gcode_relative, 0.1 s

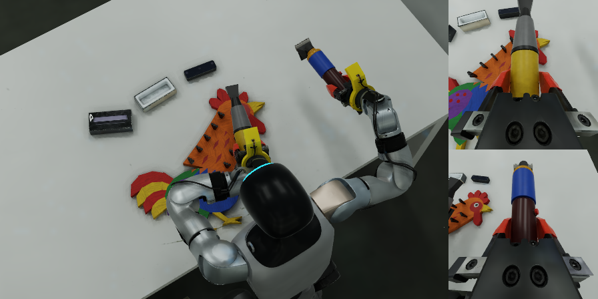R 269 -357 142, 82 4 -58, 4 -100 -2, 39. L 264 -92 91, 73 -23 -64, -31 -95 -1, 47. Camera -291 317 1672, 33 -21 -92, -53 -85 0

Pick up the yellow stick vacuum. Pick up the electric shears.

T1 G91 G1 X0.0 Y0.0 Z0.0 A0.2 B0.0 C-0.1 S0.0
T2 G91 G1 X-0.4 Y-8.7 Z0.4 A0.1 B-0.1 C0.4 S2.1
